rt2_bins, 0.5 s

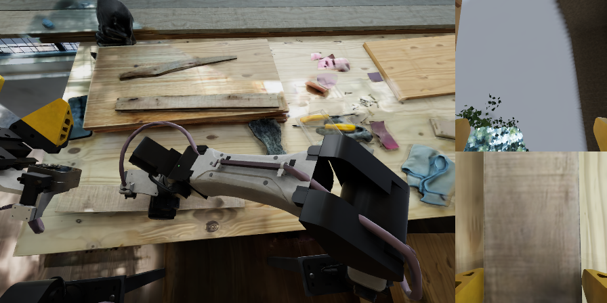R 214 133 28, 1 49 -87, 100 -7 -3, 70. L 251 199 372, 69 -66 30, 43 4 -90, 93. Camera 65 -11 577, 43 -7 -90, -9 -100 4

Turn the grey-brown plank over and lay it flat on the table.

0 128 128 128 127 127 128 113 128 128 128 128 128 128 0
